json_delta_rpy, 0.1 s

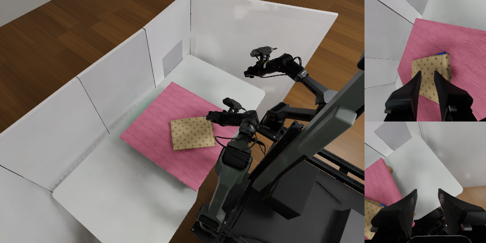R 211 -379 258, 54 -16 -83, -50 -85 -16, 43. L 240 -69 198, 74 4 -67, -57 -48 -67, 30. Camera 10 463 1116, 31 -41 -86, -80 -60 0

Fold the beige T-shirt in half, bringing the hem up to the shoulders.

{"left": {"position": {"x": -2.9, "y": -2.5, "z": 2.0}, "rotation": {"roll": -0.3, "pitch": -0.1, "yaw": -0.5}, "grip": 0.44}}
